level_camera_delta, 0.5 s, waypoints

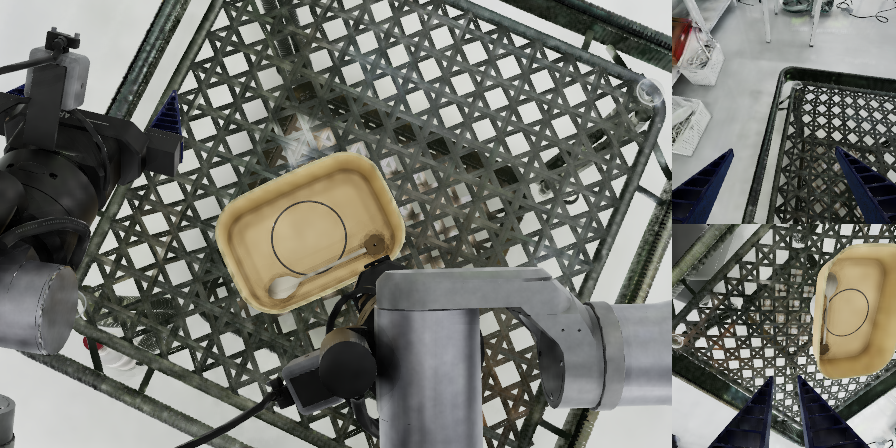R 55 934 83, -7 99 14, -43 -16 89, 26. L -201 911 294, 21 57 79, 97 -2 -24, 103. Camera 1118, 0 98 18, 100 0 0

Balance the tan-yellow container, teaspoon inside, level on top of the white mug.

R512496494500500500499
